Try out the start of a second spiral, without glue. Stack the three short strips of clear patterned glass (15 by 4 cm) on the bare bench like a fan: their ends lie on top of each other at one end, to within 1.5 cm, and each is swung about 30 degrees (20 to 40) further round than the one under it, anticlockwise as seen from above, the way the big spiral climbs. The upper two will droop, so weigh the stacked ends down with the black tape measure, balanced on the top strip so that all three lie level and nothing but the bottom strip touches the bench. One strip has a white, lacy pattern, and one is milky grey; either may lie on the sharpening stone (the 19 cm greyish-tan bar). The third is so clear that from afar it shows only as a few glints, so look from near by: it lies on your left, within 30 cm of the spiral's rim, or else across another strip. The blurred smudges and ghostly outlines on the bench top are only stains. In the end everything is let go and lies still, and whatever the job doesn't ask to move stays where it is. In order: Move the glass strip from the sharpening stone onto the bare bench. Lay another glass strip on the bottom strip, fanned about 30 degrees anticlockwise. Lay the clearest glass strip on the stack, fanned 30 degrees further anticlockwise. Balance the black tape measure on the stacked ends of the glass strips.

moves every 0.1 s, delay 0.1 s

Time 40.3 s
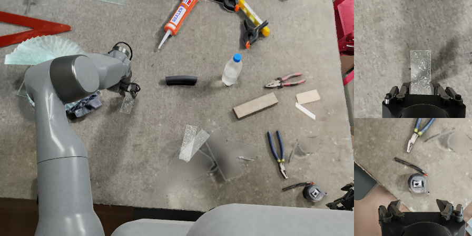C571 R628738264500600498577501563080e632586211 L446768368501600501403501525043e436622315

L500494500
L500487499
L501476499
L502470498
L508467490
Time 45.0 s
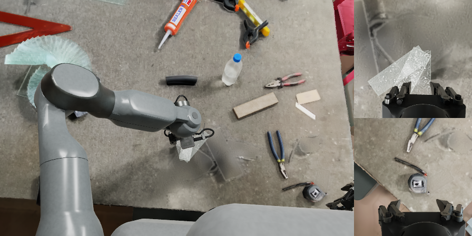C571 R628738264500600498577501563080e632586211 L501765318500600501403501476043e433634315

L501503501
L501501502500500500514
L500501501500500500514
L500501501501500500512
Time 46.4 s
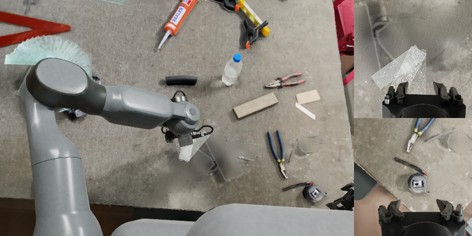C571 R628738264500600498577501563080e632586211 L498754318500600502403501476055e427627314

L461474499
L464483499
L467489498
L466491499
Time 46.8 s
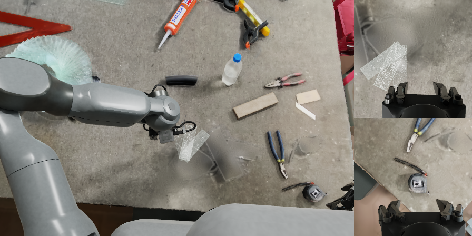C571 R628738264500600498577501563080e632586211 L484745318500600502403501476055e413618308

L464493499
L465494499
L466494499
L465493500
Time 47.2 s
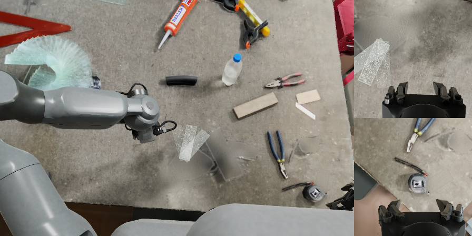C571 R628738264500600498577501563080e632586211 L470742318500600502403501476055e402614300

L465494500
L466494500
L468494499
L472495500
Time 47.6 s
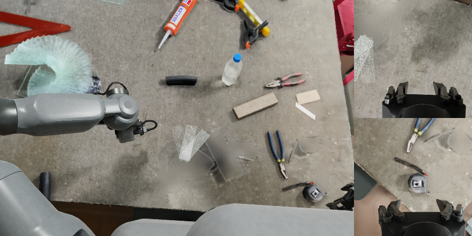C571 R628738264500600498577501563080e632586211 L456740318500600502403501477055e392611292

L479496500
L483496500
L486497500
L489497501
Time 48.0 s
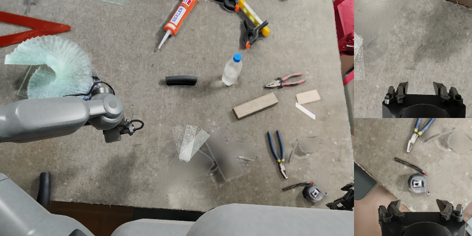C571 R628738264500600498577501563080e632586211 L448739317500600502403501476055e385610285

L491498501
L492498501
L493498500
L494498501
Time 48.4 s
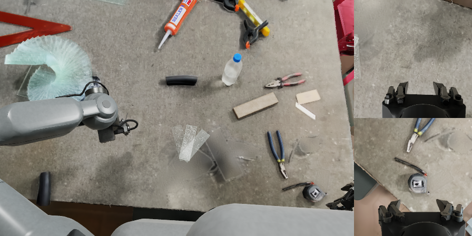C571 R628738264500600498577501563080e632586211 L444738317500600501403501476055e383610282

L495498501
L494499501
L495499501
L497499501
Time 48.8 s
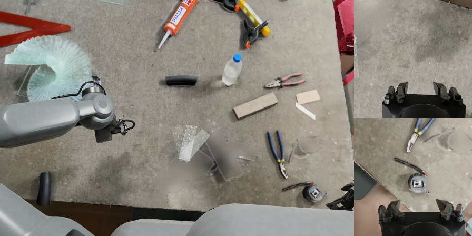C571 R628738264500600498577501563080e632586211 L442738317500600501403501476055e382610280

L498499501
L499499501
hold
hold
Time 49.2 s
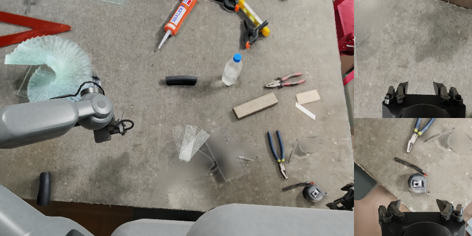C571 R628738264500600498577501563080e633586211 L442738317500600502403501476055e381610280

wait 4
R497510504
R494519508500502500500
R489525510
R488526510501502501500e512524517
R490527508500502501500e511522519
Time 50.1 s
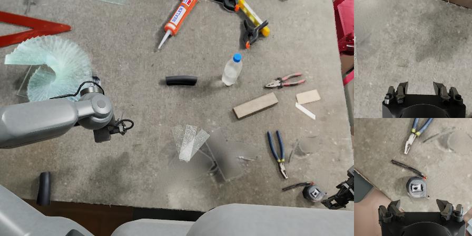C571 R627744267501600499579500562080e636593214 L442738318500600502403501476055e381610279

R492528503499502501500
R494529502
R494527502500502501500
R496518502
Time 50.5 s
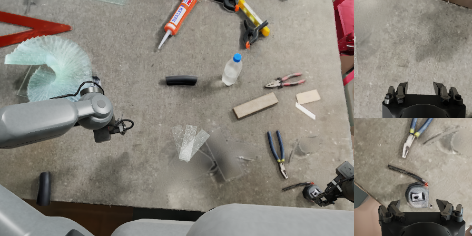C571 R625755269501600499580500559080e640602218 L442738318500600502403501476055e381610279

R496515501e503512509
R498515501e503510510
R499515497499501500500
R498512498
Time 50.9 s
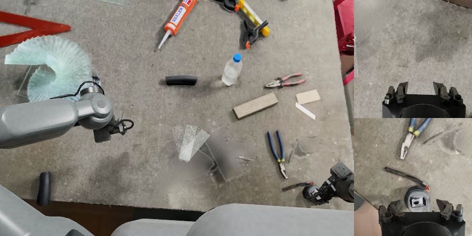C571 R625761270500600499581501558080e642608221 L442738318500600502403501476055e381610279

R498509500
R499508501
R499507500
R499506500e500502506
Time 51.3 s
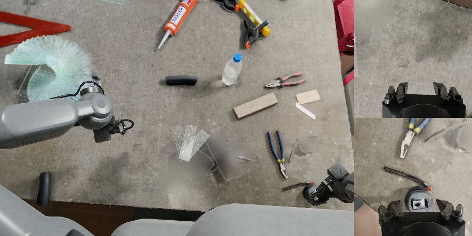C571 R624764270500600498582501558080e643611221 L442738318500600502403501476055e381610279

R499506500e500501507
R500504498
R501504498
R500505500
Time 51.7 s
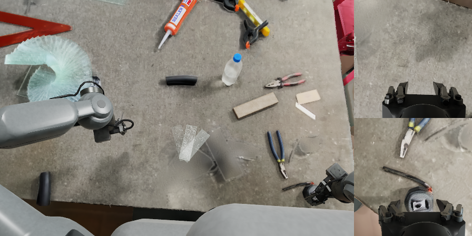C571 R624766269500600498581501558080e643612223 L442738318500600502403501476055e381610279

R499504500500500500465
R498502500500500500465
R499500501500500500474
R499500501500500501485
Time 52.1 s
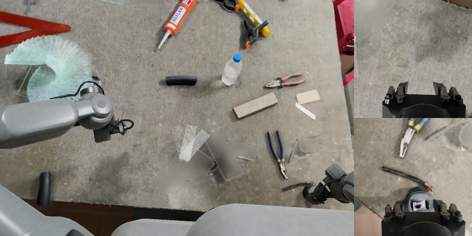C571 R624767269500600498582501558061e643613223 L442738318500600502403501476055e381610279

R499500501500500501485
R499500501501500500485
hold
hold
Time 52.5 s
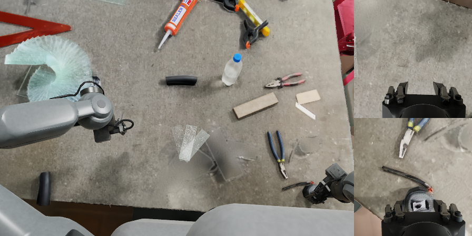C571 R624767270500600499582500558061e643613223 L442738318500600502403501476055e381610279

hold
hold
R500492499
R500484499
R501471502
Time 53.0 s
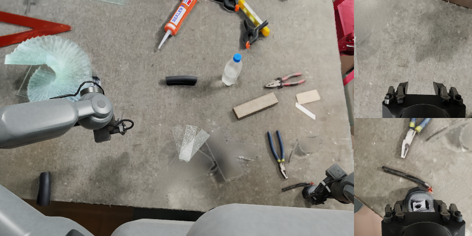C571 R623764269499600499582501558061e642609223 L442738318500600502403501476055e381610279

R501463502
R489458506500502499490e485455510
R478458509500504499490e485460511
R468474512500503499490
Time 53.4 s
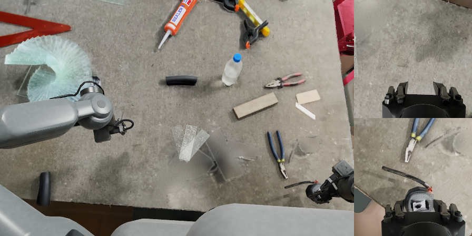C571 R620752270499600498584502555061e639598225 L442738318500600502403501476055e381610279

R467489512501503499490
R460497514501503501490e506517507
R472499509e501506514
R475501507501501501490
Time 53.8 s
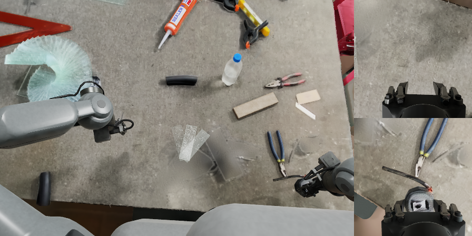C571 R608747274500600498586501550061e639598227 L442738318500600502403501476055e381610279

R472501507500503499490
R459501511500504501490
R472501507e497502526
R475502504500502501490e498505523
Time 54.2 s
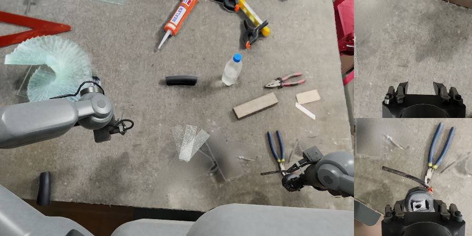C571 R597747278500600499589501546061e640604233 L442738318500600502403501476055e381610279

R473501506500503499490
R462501509500503501490
R474501504e487492538
R476501504500501500490e478481550
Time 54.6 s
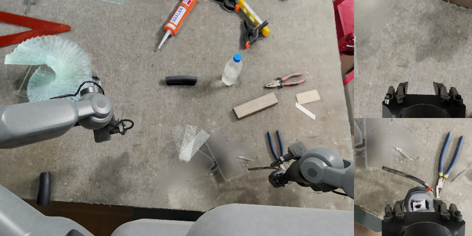C571 R585747281499600499591502541061e639607244 L442738318500600502403501476055e381610279

R474500506499502498490
R465501509499502499490
R477501506e476491539
R478501506500501499490e473490538
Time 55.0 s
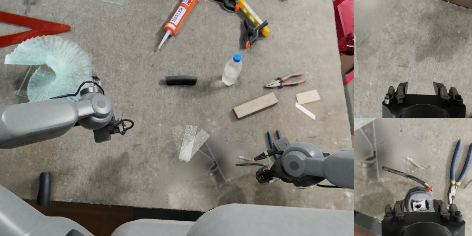C571 R574747284499600499593502536061e630603262 L442737318500600502403501476055e381610279

R473500508500502499490
R464500511500502499490
R477501508
R477501508501501500490
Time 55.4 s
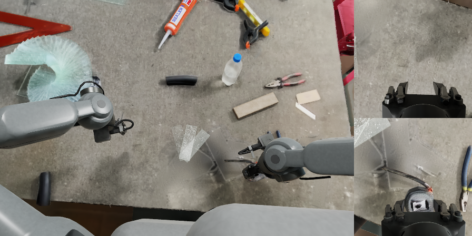C571 R564747287499600498595501532061e621602275 L442737318500600502403501476055e381610279

R471501509501504500490
R463500511500503500490
R476500508
R476500509501501500490
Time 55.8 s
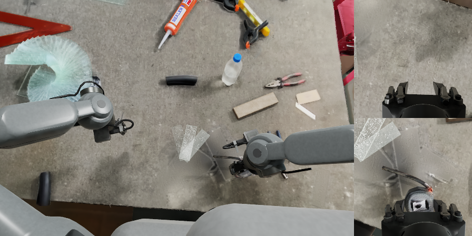C571 R552747290499600498596501528061e612604286 L442737318500600502403501476055e381610279

R471501509500504500490
R462501511500503500490
R476500509
R475500508501501500490
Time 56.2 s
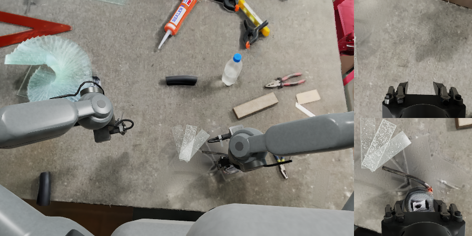C571 R542748293499600498597501523061e605607292 L442737318500600502403501476055e381610279

R471500509501504500490e487520513
R462500511501504500490e485526515
R474501506
R473501507500502501490
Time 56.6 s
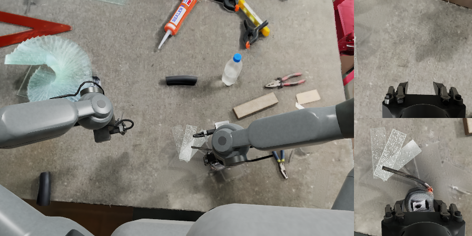C571 R532748296500600499598501518061e599613297 L442737318500600502403501476055e381610279

R470500509500504500490e486523510
R463500512500504500490e484529511
R473501505
R478501505
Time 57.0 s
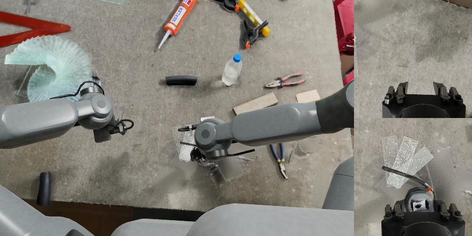C571 R521748299500600499599501513061e594621301 L442737318500600502403501476055e381610279

R480500506500501500490e494522504
R478499507e495527503
R480500503500502501490
R486500503
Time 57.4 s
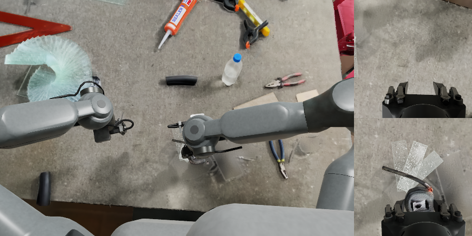C571 R514748302500600499599500512061e591628303 L442737318500600502403501476055e381610279

R489500503e500520499
R491500503e503523498
R491500501
R494500502
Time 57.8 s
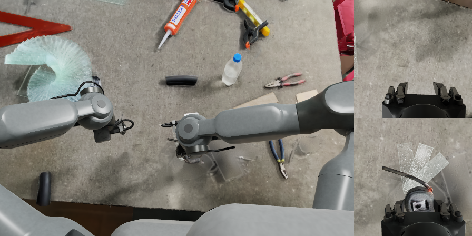C571 R509748302500600499599501511061e589634303 L442737318500600502403501476055e381610279

R494499503
R494499502e499509500
R494499503e499509499
R494500502
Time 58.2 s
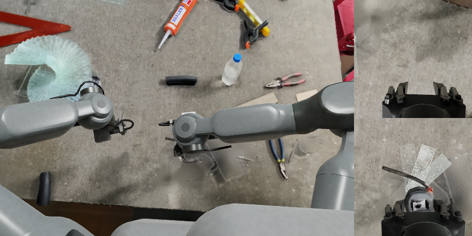C571 R507748303499600499599501511061e588636303 L442737318500600502403501476056e381610279

R497499502
hold
hold
hold
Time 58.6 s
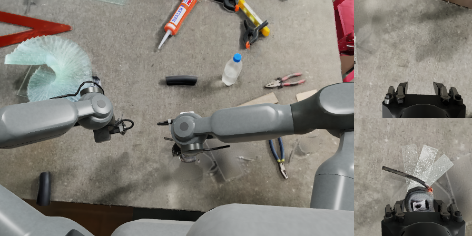C571 R506748303499600499599501511061e588638303 L442737318500600502403501476056e381610279

R500507504
R499514507
R500519507
R500520505
R501520503
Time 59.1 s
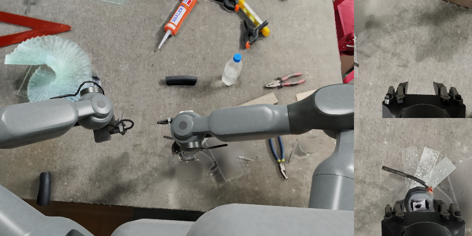C571 R506753306499600499599501511061e587640304 L442737318500600502403501476056e381610279

R501518501
R501515500
R500513499
R500511499
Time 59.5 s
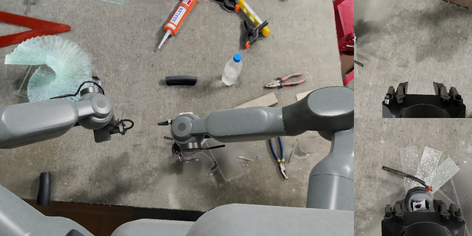C571 R506759307499600499599501511061e585643303 L442737318500600502403501476056e381610279

R501509499
R501507500
R501506500
R500504500
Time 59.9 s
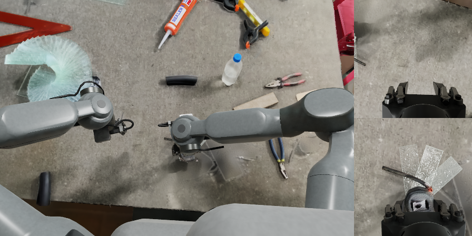C571 R506763307499600499599501511061e585645303 L442737318500600502403501476056e381610279

R500502500
R500501500500500500518
R501501500500500500518
R501501500500500500515
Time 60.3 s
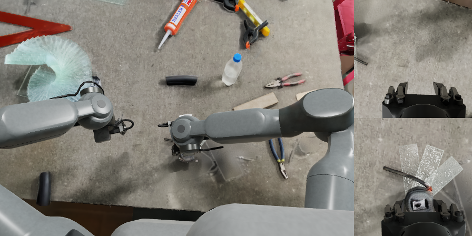C571 R506763307499600499599501511068e584646303 L442737318500600502403501476056e381610279

R501501500500500500505
hold
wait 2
R500491500
R500483500
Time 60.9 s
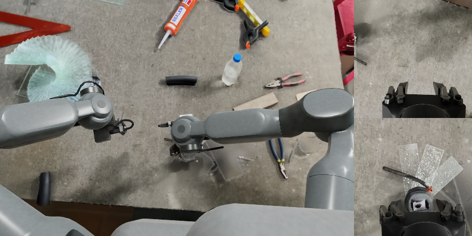C571 R506763306500600498599501511078e585644303 L442737318500600502403501476056e381610279

R499469501
R499461501
R499456494
R500454486
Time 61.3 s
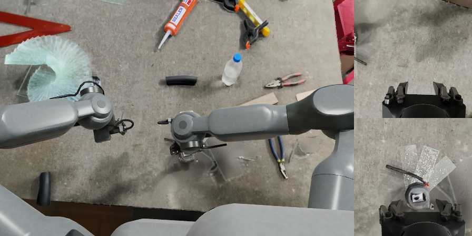C571 R507752305500600498599500511078e587640303 L442737318500600502403501476056e381610279

R501459480
R502465481
R501480488
R498493495
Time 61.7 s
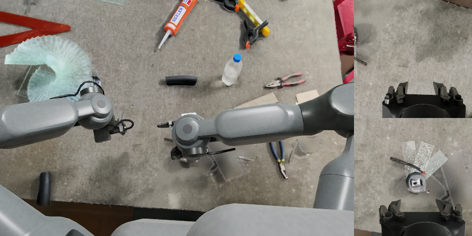C571 R507738298500600499599500511078e591635302 L442737318500600502403501476056e381610279

hold
hold
hold
hold
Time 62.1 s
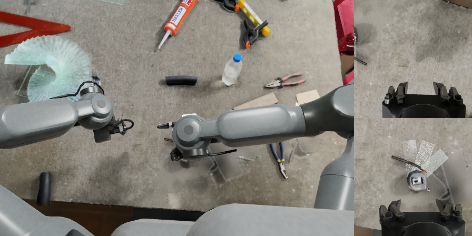C571 R507737298499600499599501511078e592635302 L442737318500600502403501476056e381610279

hold
hold
hold
hold
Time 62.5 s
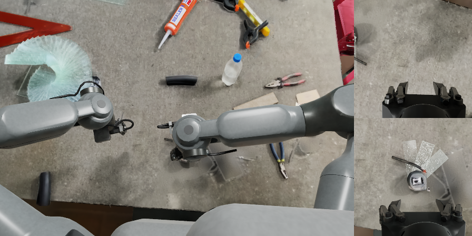C571 R507737298499600499599501511078e592635302 L442737318500600502403501476056e381610279

hold
hold
hold
hold
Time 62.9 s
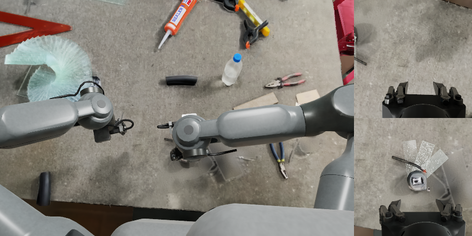C571 R507737298499600499599501511078e592635302 L442737318500600502403501476056e381610279

hold
hold
